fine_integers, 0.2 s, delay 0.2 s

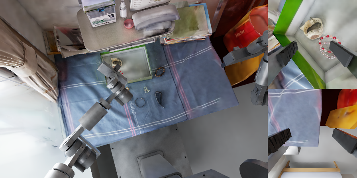R 415 -528 201, 0 -1 -100, 3 -100 1, 96. L 590 81 68, 48 -6 -88, -72 -59 -35, 73. Camera 225 65 1198, 19 -6 -98, -27 -96 0
41458,-52769,20135,31299,491,27,9581,59044,8077,6766,-25680,13172,-6931,7339

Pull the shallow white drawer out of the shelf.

41458,-52769,20135,31299,491,27,9581,59135,4549,13437,-19476,14094,-9687,7161
